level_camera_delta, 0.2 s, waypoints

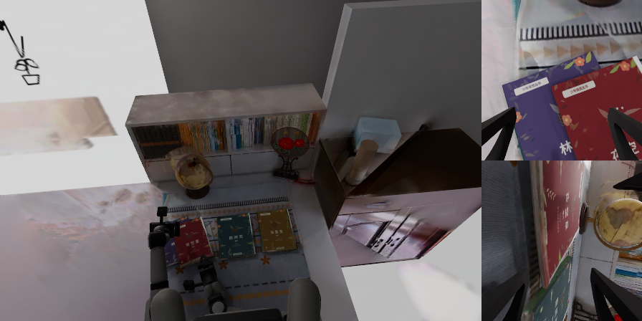R -196 1148 477, -35 31 88, -11 -95 30, 61. L -377 1096 629, 2 75 66, 100 -2 0, 90. Camera 1204, -2 71 70, 100 3 0

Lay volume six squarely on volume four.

R487508497500499499501 L500500500500500500499
